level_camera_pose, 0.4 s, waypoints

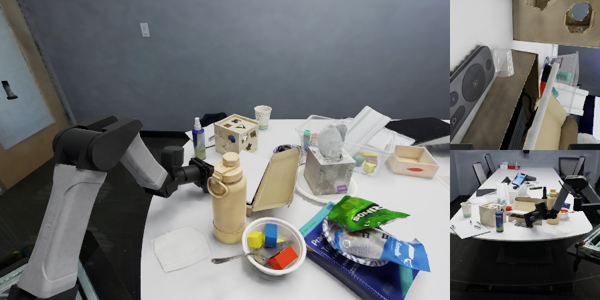R -18 476 610, 73 30 61, 20 -95 23, 21. Camera 549, -2 53 85, 100 3 0
R495619403573530561520405523021

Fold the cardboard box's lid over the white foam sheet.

R493603400571541558534409523030
